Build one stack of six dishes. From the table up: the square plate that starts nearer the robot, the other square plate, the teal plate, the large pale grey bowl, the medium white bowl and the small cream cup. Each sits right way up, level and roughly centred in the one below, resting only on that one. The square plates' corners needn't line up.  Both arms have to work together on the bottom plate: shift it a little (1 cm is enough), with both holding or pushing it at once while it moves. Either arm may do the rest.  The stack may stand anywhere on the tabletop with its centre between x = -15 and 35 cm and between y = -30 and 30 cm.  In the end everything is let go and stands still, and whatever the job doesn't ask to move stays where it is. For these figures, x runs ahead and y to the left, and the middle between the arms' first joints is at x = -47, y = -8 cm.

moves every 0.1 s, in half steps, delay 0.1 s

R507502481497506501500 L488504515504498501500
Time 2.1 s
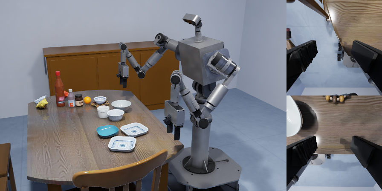C519 R458679802497600499466500594072e495662822 L537679593500600500465500594072e574663601

R516504463496514501500 L478510530509496503500
R530508430489522502493 L459514555517492506487
R538508407486528503493 L444518573521490508487
R546510391484532503491e550520427 L433522586524490511485e491510543
R549512384482536504493e563520427 L428524593528488512488e499512544
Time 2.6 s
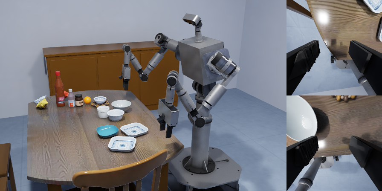C519 R465681784493599490488509599062e504666809 L523681608490598515459482589054e571664609

R551512384482536504492 L430524594528488512484
R553512383484534503493 L429524596528486512487
R553512383484534503492 L430526594526488510485
R553512383482536502493 L432528592526490510488
R553512383482536502491e576504468 L440534584523490508489
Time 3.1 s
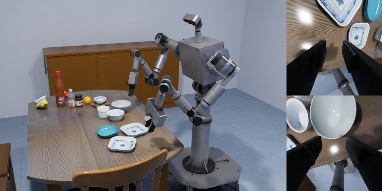C519 R476683755483596479518524595050e522669793 L504686630476590535454457578032e571667619

R555514384484534503493e564502483 L449542575517492506491e525514520
R550514386485534505492 L469542555510496502495e526510499
R554514386484534503494 L488542534505500498500
R554514386484534503492e524496485 L496526518
R551514389484534503493e485498488 L504512508
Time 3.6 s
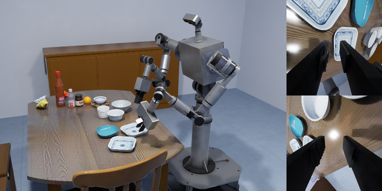C519 R492687720471591470551541576034e539668784 L493694644468584544453446569022e575669624

R545512389485534505491 L506506502e510500472
R543512388485534505493 L505506504e513500464
R536518394487530506493e450476456 L507508498
R523526402489526507495e443470452 L506508500
R503530433494516504500 L503504503
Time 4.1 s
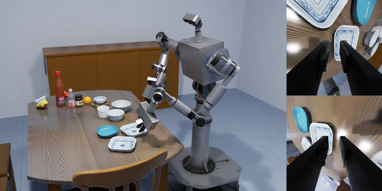C519 R503692692458585469569552550022e533664777 L493695644469584544453446570022e576669620

R488532462497508503500 Le508498471
R492520487 Le508498473
R496506501e488498498 L503504499
Re488498498 L501500503
R496500501 L502500501
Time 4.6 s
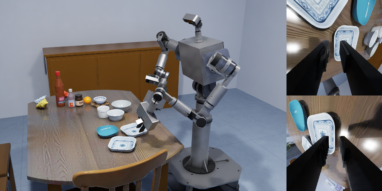C519 R503696687457584469570554548022e529662774 L493695644469584544453446570022e577669618

hold
hold
hold
hold
hold
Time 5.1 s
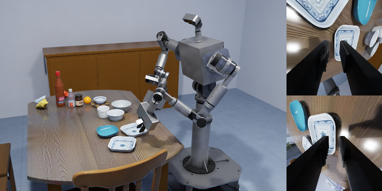C519 R502696687456584469570554548022e529662774 L494695644470584544453446570022e577669618

R490518498 L495518513
R479534499 L491536524
R473548499 L490550533
R470556495e472504513 L487556536e515504501
R474546495e472500507 L490548528e512502491
R477532494 L494538517
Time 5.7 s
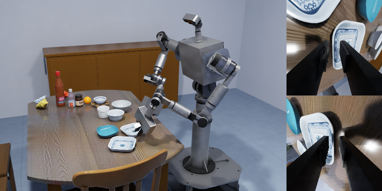C519 R496707686456584469570554547022e526663776 L490705652469584545453446569022e579670620

R491516497500498500478 L497520509498500499479
R498506499502498501478 L499506504500500500479
hold
hold
hold
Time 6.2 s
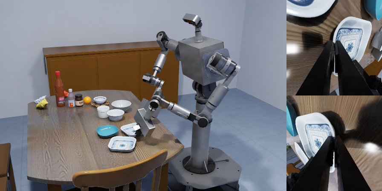C519 R495710685456584469570554548002e524663777 L489709653469584544453446570002e580670620

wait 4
R503490520 L504490518
R507480539 L507480539
R511486564 L511486564
R515494582 L514494584e507502515
R517500589 L518498592e505500508
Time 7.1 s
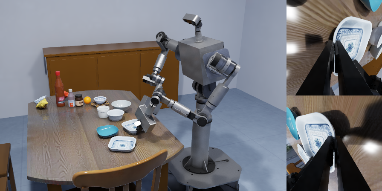C519 R496707695456584469569554548002e524667784 L491706663469584545453446570002e580671625

R517502589e485526576 L519502588
R516502591e483522577 L519502590
R516502591 L518500592e497498520
R514508573 L516504574e492496499
R510512555 L513510553
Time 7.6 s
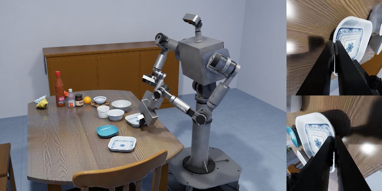C519 R501707720456584469569554548002e523674803 L496707688469584544453446570002e580671629

R504512529 L505512527
R501512509 L501512509e491494473
R500506500498502499515 L502506501500500500515e490494469
R500502500498502499515 L501502496498500499515
R502500501500500500505 L500500500500500500506
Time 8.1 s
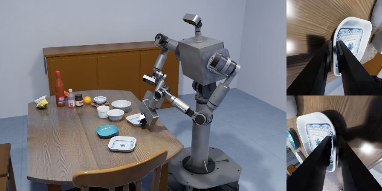C519 R502709723456584469569554548016e524675809 L497709691469584544452446570016e579670627

hold
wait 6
R503494503 L501494496
R507486505 L505486493
R514474509 L509474486e487492465
R519464513 L513464481e484490456
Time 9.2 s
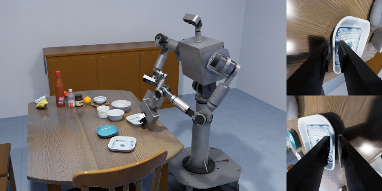C519 R502707725456584469569554548016e523675808 L498707691470584545452446569016e580670626

R514468514515498493500 L510460450497490501500
R508476513531498486500 L506458424497478501500
R481466536531486484500 L500470396500466500500
R457458565532472482500e423474483 L493480374502456501500
R431464584518468485500e415482540 L490486364500450500500
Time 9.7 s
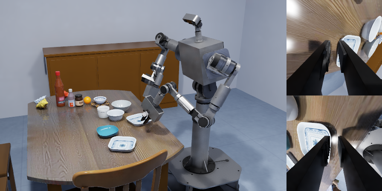C519 R503699733468593486569534564016e519672801 L499697673461584538440446559016e582670616

R420468586502466488500 L490488364500450500500
R418474596500466487506 L490488364500450500500
R418474596500466487506 L492488365500450500500
R418476598500468489500 L486496376500454500500
R418476598502466490500 L481506382500458500500
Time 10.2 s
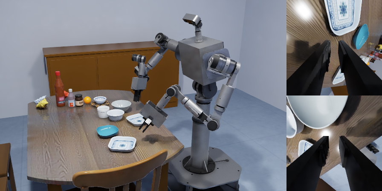C519 R483691756485597481546524585022e500666820 L496694637448584517420445526016e591671609

R418480596497466490505 L477522423498472499500
R418480591493466491505 L476532461498484499500e499504515
R436500566480474501500e528482599 L488520487500494500500e499504515
R453516536467484509500e571502596 L498506499
R482526519472492507500
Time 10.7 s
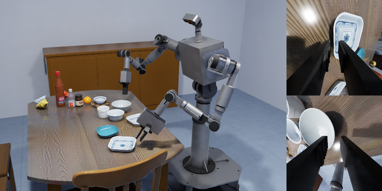C519 R463687775494594467519534592026e497658846 L492699622446584506416446511016e593671609

R495524507479500505500
R499512504490500503500
R502506505
hold
hold
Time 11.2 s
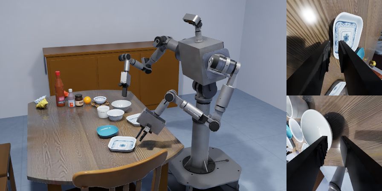C519 R461691777492589456516545588026e508660856 L492699623446584506417446511016e593671609

L491512501
L485526501
L482536502
L480540503501498498500
L482534502
L485526501
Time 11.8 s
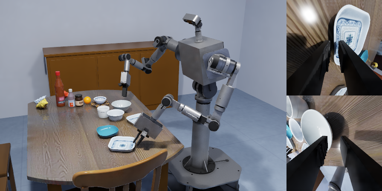C519 R461691777492589456516545588026e508660856 L487706623447584507416446510016e593672610

L494514500500500500484
L498504499500500500484
hold
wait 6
L502482507
L502464511500502500499
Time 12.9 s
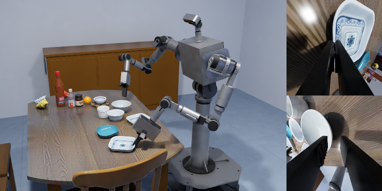C519 R461691777492589456516545588026e508660856 L486708623447584506416447510002e592671611

L505446538500510500499
L510434561499518502499
L513438588501526503499
L517448604501532503499
L518464615501538503499
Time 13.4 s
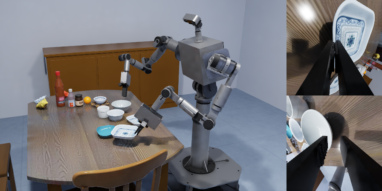C519 R461691777492589456516545588026e508660856 L489695638448585514418447522002e586671613

L519476618502540501499
L523486619502540501499
L523492619501542503499
L523496619501542503499e470490512
L523496617502540501499e464486512
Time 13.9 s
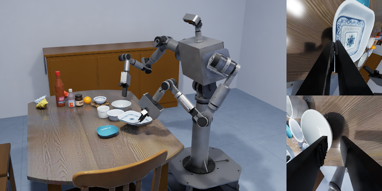C519 R461691777492589456516545588026e508660856 L495690669456583534433445550002e580670619

L521500606500538500499
L518504598499536502499
L512510572499526502499
L510514548500516500499e479488492
L504508523500508500499e485490484
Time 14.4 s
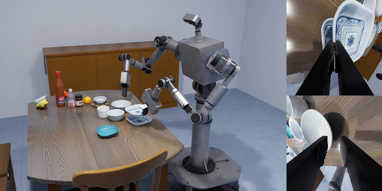C519 R461691777492589456516545588026e508660856 L500692694468583545452444568002e573667623

hold
hold
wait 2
L499514497
L498528495
L499540496
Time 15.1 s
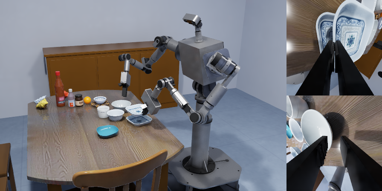C519 R461691777492589456516545588026e508660856 L500694696469583546454444569002e572666621

L499546496501498498499e512502479
L501544496e508500477
L501536496
L501524498
L500514500
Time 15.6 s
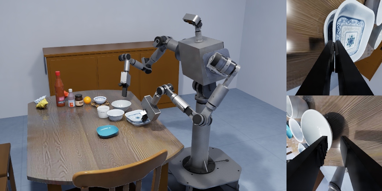C519 R461691777492589456516545588026e508660856 L499704695469583546453444568002e574667618

L500506500500500500515
L500502500500500500515
L502500501500500500506
hold
Le495496492
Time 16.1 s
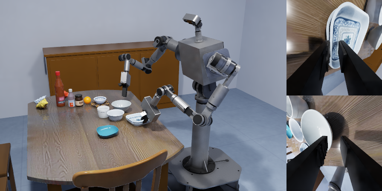C519 R461691777492589456516545588026e508660856 L499705695469583546453444568016e575667618

Le495496492
hold
hold
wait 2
L501494496
L505488493
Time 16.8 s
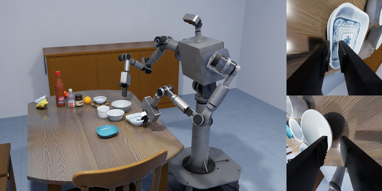C519 R461691777492589456516545588026e508660856 L499705695469583546453444568016e575667617

L509474486
L512464479
L495460462498502499500
L475460446
L442470430496500499500
